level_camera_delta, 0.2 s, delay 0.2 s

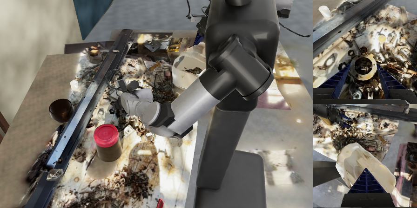R 199 782 1155, -52 81 -27, -22 18 96, 0. L -159 955 897, -29 72 63, 90 -2 43, 82. Camera 985, 0 73 68, 100 0 0

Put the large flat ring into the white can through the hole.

R500500500500500500500 L498495501500500500497
